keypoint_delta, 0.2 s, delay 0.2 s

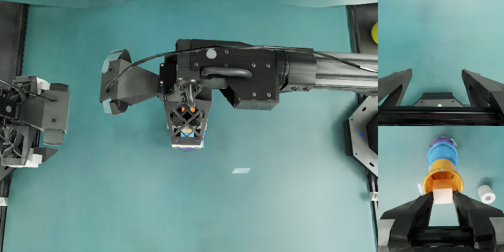R 2 560 148, 1 100 0, 4 0 100, 24. L -252 622 124, 25 97 -1, -2 0 -100, 66. Camera 790, 0 98 21, 100 0 0

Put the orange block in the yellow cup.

R504505500496499511495500489 L500500500499500496500500505
